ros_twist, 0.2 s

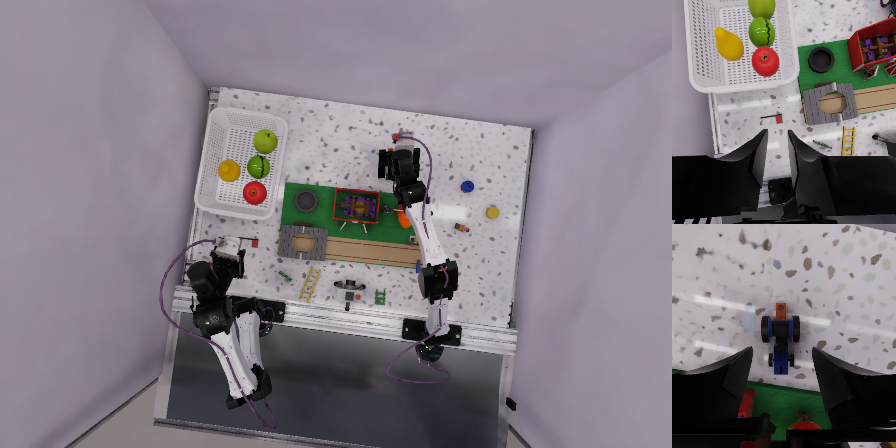R 545 -101 78, 63 13 -77, 19 -98 -2, 76. L 206 337 239, 76 -10 -64, -13 -99 0, 27. Camera 274 52 1429, 4 1 -100, 13 -99 -1

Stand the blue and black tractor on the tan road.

right_twist: {linear: {x: 0.022, y: 0.013, z: -0.058}, angular: {x: -0.04, y: 0.04, z: 0.02}}
right_gripper: {position: 0.076}
left_twist: {linear: {x: 0.005, y: 0.000, z: 0.009}, angular: {x: 0.02, y: -0.04, z: -0.01}}
left_gripper: {position: 0.027}
